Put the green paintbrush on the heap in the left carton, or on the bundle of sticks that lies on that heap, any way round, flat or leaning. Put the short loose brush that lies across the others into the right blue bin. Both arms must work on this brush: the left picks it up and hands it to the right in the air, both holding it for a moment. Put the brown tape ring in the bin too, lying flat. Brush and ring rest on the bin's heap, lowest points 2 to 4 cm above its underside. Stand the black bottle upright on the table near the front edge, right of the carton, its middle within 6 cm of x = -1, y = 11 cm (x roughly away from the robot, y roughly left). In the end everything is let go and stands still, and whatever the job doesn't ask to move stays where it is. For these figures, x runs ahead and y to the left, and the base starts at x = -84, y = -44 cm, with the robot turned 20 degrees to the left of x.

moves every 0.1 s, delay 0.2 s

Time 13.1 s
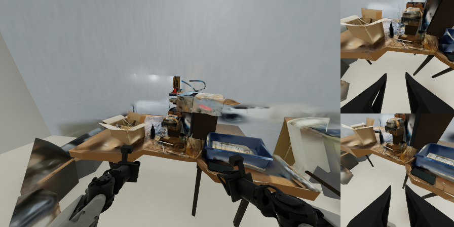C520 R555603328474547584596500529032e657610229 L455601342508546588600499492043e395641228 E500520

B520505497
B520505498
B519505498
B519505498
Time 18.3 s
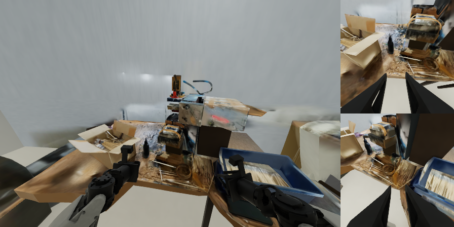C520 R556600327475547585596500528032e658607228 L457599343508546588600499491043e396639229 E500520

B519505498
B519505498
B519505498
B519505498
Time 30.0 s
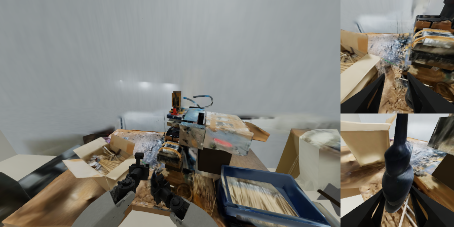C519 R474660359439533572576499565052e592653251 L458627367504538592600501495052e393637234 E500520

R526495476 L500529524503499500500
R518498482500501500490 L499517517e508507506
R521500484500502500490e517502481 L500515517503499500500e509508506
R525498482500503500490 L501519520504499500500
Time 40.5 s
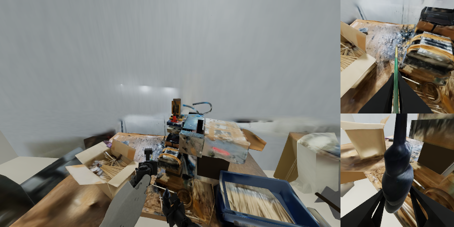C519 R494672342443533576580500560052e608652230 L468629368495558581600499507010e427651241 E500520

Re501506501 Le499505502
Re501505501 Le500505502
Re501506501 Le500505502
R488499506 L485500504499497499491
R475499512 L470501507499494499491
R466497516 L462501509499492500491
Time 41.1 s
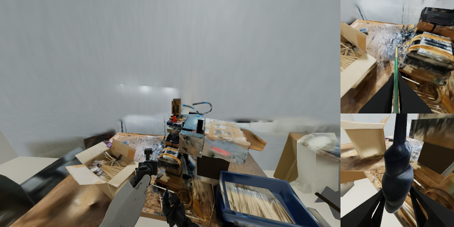C519 R494673342443533576580500560052e606652230 L467628368494558581600499508010e427651241 E500520

R465494518 L465504508498493500491
R466493518 L465505508498494500491
R468496519 L464504508498493500491
R469498518 L462503509498493500491
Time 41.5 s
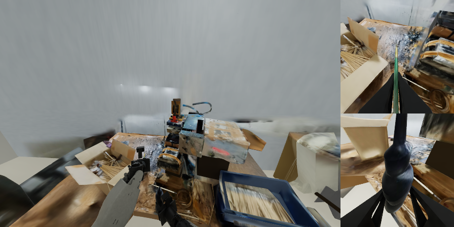C519 R482675345443533575580501561052e596654235 L454628372487558580599498517010e426651241 E500520

R468498518e465503513 L464503509498493499491
R467499517e464502512 L465503509498493499491
R466502515 L464502509498493500491
R467503517 L465501509498493500491
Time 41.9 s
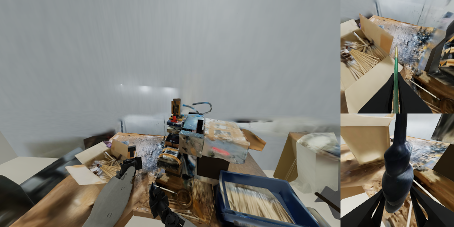C519 R470676352444533576580500560052e584656241 L439630375480560577596498527010e424650242 E500520

R469502519 L464501509498493500491
R473502516 L463501509498493499491
R477502513 L463501509498493500491
R479504511 L464501509498493500491
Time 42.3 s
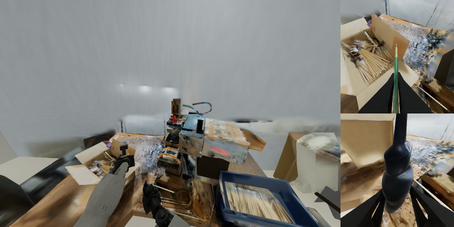C519 R459679358444534576580500560052e572655246 L424631378473562574593498536010e423649244 E500520

R487507507 L465502509497493499491
R494506504 L463503509497492499491
R498504502e496501499 L465501509498493499491e497496511
R500503501e498505499 L468505509499493499491e501500513
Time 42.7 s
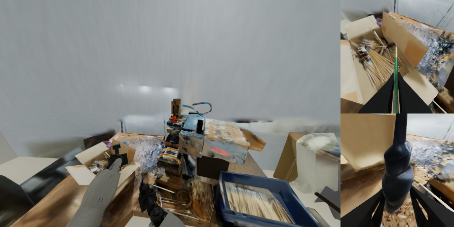C519 R453683361443533576580500560052e565654249 L410634381466564569589499545010e422647247 E500520

R498501499e500506500 L469512509498492499491
R500503500 L474515507498493499491
R501502500 L481524507497494497491
R501503500 L482527506497493497491
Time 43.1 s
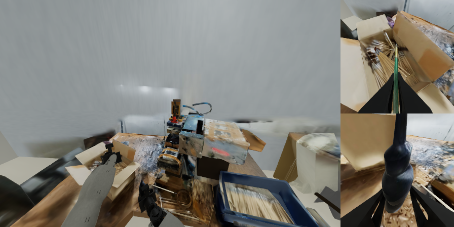C519 R452683362444532576581500559052e564654248 L397636385460566564584499554010e422645252 E500520

R501503500 L483528506497493497491e512503511
L489525505497494497491
R501502500 L495521504498496497491
L496516503499497498491
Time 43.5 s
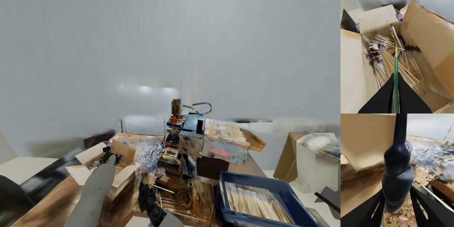C519 R452683361443532576580500560052e564654249 L388646386456570556578500562010e425646254 E500520

L495514502499497499491
L496511502499497499491
L496509502
L498508502499498499491
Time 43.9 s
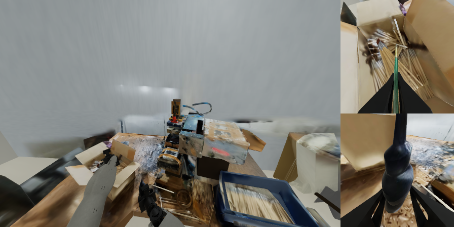C519 R452683361443532576580500560052e564654249 L387652387455572553576499566010e427646256 E500520

L497509501e508503505
L498508502499499498491
L500509502
L500506502
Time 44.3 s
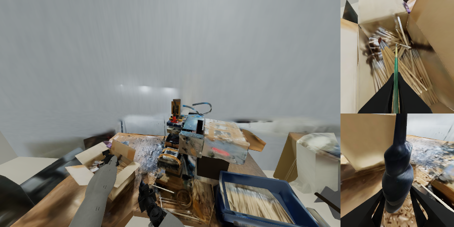C519 R452683361443532576580500560052e564654249 L385655387454573550573500568010e429646258 E500520

L499502501
hold
hold
L500504501
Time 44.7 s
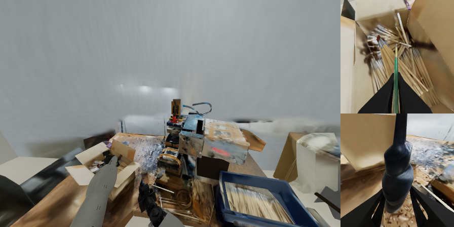C519 R452683361443532576580500560052e564654249 L385657387454574549573500568010e430646258 E500520

L500507501
L500508500
L500509500
L500509500e506503500
L500509499e507504500
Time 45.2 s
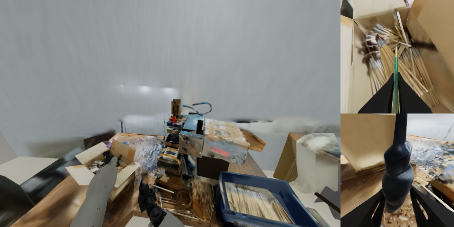C519 R452683361443532576580500560052e564654249 L385658388455574550573499568010e431646258 E500520

L501510499
L503511500
L501510499
L501510499
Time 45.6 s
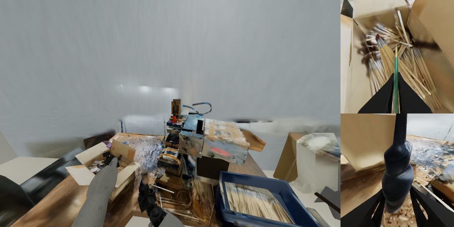C519 R452683361443532576580500560052e564654249 L384660388454574550573499568010e432646258 E500520

L500510500
L501510500e506503500
L501512498e508504500
L501514498
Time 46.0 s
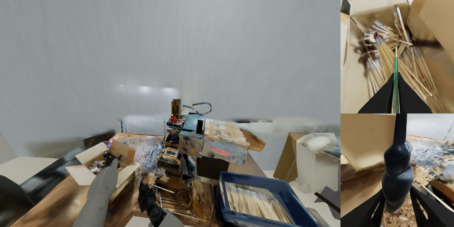C519 R452683361443532576580500560052e564654249 L385662388454573551573499568010e432646258 E500520

L502514498
L500500500500500500491
L500500500
L500502499
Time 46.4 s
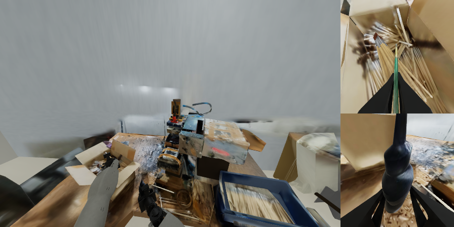C519 R452683361443532576580500560052e564654249 L384662389454572552573498568010e433647258 E500520

L501503500
L501503500500500500515
L500502499500500500515
L500503499500500500513
L500503500
hold
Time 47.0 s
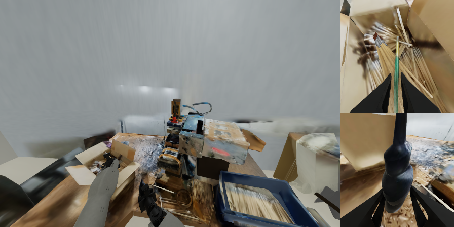C519 R452683361443532576580500560052e564654249 L384662389454572551573498568023e433647258 E500520

hold
hold
hold
hold
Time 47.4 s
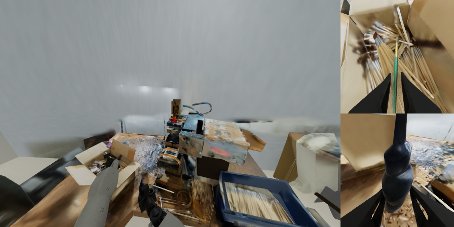C519 R452683361443532576580500560052e564654249 L384663389454572551573498568024e433647258 E500520

R500502500501500500539 L500486500
R500501500501500501539 L500471500
R500501500500500500531 L501462500
R500502500500500500511 L503457501501501499500
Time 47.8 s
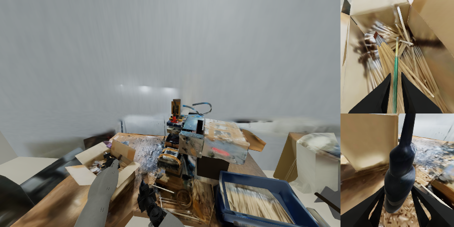C519 R452683361443532576580500560069e564654249 L384661388454573550573500568024e433647258 E500520

L506460499e495488503
R500502500 L505468499500502500500
R509498488 L509473492499504501500
R516491475 L515476487498505500500
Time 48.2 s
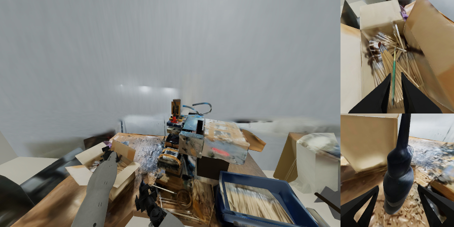C519 R453683362444531577581500559089e564653247 L387645389456572553575497567024e433644261 E500520

R519491468 L516476485498505500500
R526500472497501498460 L522481483498507500500
R529501478496503497460 L528485480498509500500
R526495482496502497460 L527487478498509501500
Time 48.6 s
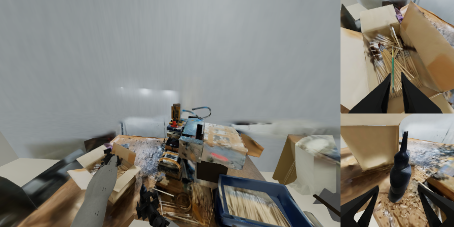C520 R455688355442530576580501560082e568654244 L391646385459572555579497562024e429645255 E500520

R523491489494503497477 L526489477498509501500
R524493498492505496493 L527490478499509501500
R526494502491506494500 L528490478499509500500
R525495502491505494500 L528490478499509500500
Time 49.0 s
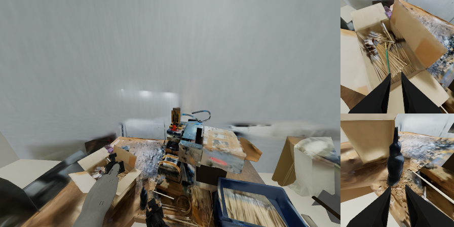C520 R463694350447539575582501557032e573655239 L402650379466573559586498551024e423648245 E500520

R524495501491504495500 L527492478498509501500
R524494501490505495500 L528490478499509501500
R516497501495504497500e499498493 L516492486500505501500
R514500501495503498500e497500493 L516494486499505501500
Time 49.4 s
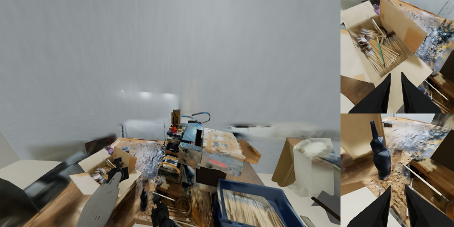C519 R476698349456554572586501551032e578658236 L418654368475574563592498540024e421651233 E500520

R518502499491504497500 L524496483498508500500
R521502498489505495500 L531492479498510500500
R523499503491507496500 L527494478499508501500
R524500503490507496500 L528495478499508501500
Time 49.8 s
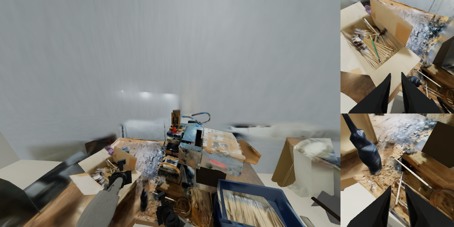C519 R485699350464564568589501546032e579658234 L427652362481574565595498530024e417650227 E500520

R522501504492506496500 L527497481500507501500e491493487
R522509501491506497500 L527503481500506500500
R527514502489508497500 L525505481500504500500
R523513501491508498500e500498505 L521506483500503501500
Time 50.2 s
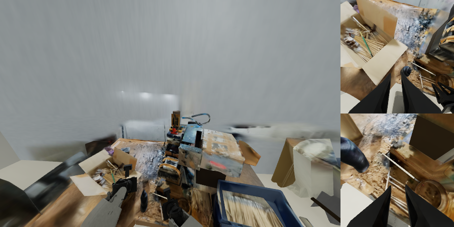C519 R498700350475574562593500537032e579657231 L442654352488574566598499519024e416648220 E500520

R523514503491508498500e502497508 L523511484e497498488
R528518504489508497500 L523515484501501500500e498498487
R530515507492508496500 L519514485
R514506506497504498500e504499508 L515517486
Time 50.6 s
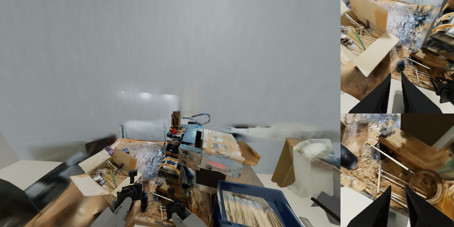C519 R507705349483584552596502527032e578657232 L452658346490574567599499515024e416649214 E500520

R497503499e509499509 L516522487501498500500
R497502500 L516522488500497500500
R505501504 L516527487500496500500
R507502504 L514529489501495500500
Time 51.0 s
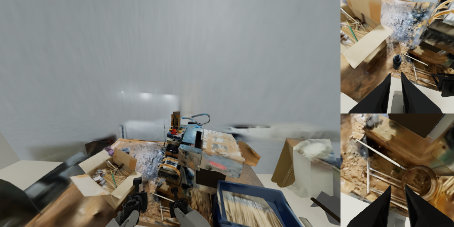C520 R508710352487587547597502524032e577659237 L456668343488572568599500517024e416651211 E500520

R504502503e512499509 L513532489501495500500e531513481
R501502501e514498510 L513533489500494500500e540515478
R503499503 L517535488500493499500e543515478
R502498502 L519536487500494498500
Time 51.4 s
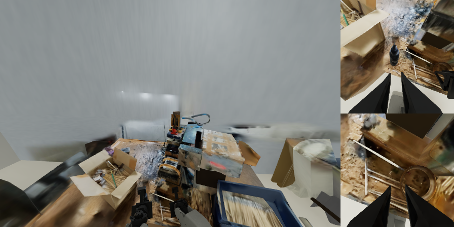C520 R510711353488587548597501523032e579659239 L461679340483571568597501523024e424654206 E500520

R498500498e510499507 L519534490500495499500
R498501498e513498509 L517531494500495500500e542510487
R502499501 L515526498501495500500e549510487
R505498503 L514517498500496498500e546508488
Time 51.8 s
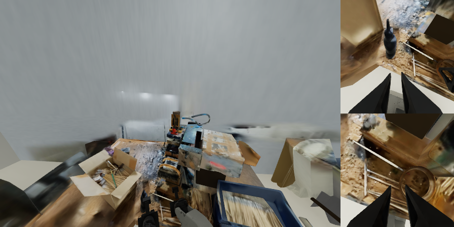C520 R509711353487587548597501523032e581658241 L468693335478571567595501531024e437658199 E500520

L518513500
R497500498e510499508 L515511503
Re512498509 L508507508e531505501
R502498501 L508504508e536504499
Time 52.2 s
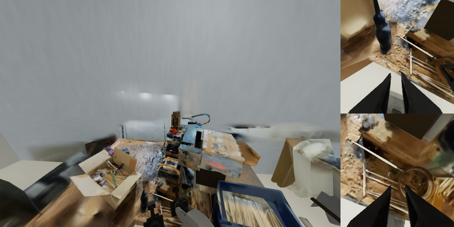C520 R510711354488587549597500523032e583657242 L474701335477571566594499534024e452660196 E500520

R503498502 L513505504e536503497
R499500498 L515506501
R497499498e509499507 L508506501
R499499499e511498509 L502503503e516502500
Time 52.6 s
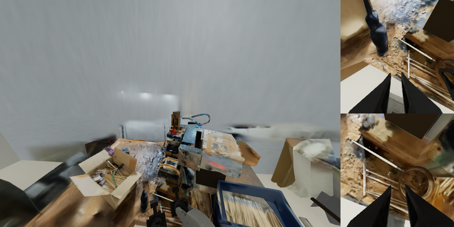C520 R511711354488587549597500523032e585656244 L478702338476570567594499534024e462660197 E500520

R501498501 L503503503e519502499
R502497502 L507502502
L507501501
R498500498
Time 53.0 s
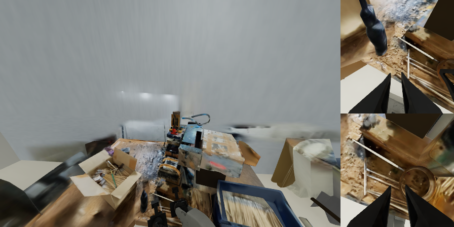C520 R510711354488587548597500523032e587656245 L478704339475570567594500535024e467660197 E500520

hold
hold
hold
hold
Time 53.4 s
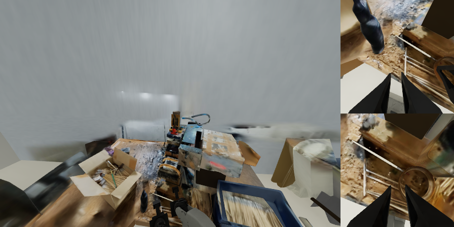C520 R511711354488587549597500523032e587656246 L480705339476571566594499535024e468660197 E500520

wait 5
R501505502
R502510503
R503512504
R502507502
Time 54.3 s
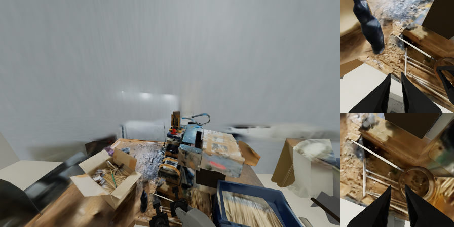C520 R510712354488587549597500523032e588655246 L480705339476571566594499535024e468660197 E500520

R501505502
R500505502e505495508
R501506502e505495509
R504505504
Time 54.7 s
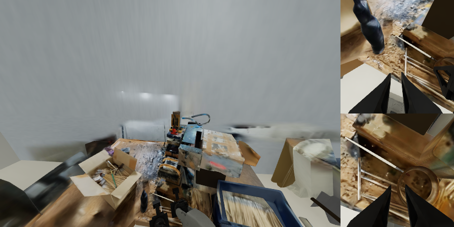C520 R511716355488587548597500523032e588655247 L480705339476571566594499535024e468660197 E500520

R504505505
R502505503
R500502502499500500468
R499500501499500500468
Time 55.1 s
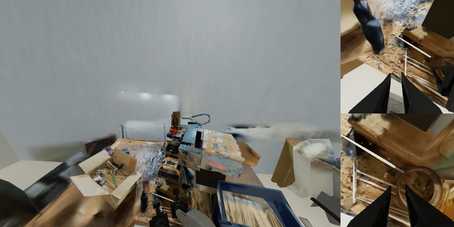C520 R512718356488587548597500523032e589654249 L480705339476571566594499535024e468660197 E500520

R498499500500500501483e503496505
R499499500500500501493e504496504
R500498501500500500493
R502499501500500500493
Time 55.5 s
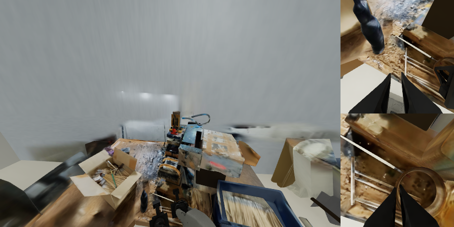C520 R511719356488587548597501523008e589654250 L480705339476571566594499535024e468660197 E500520

hold
hold
hold
hold
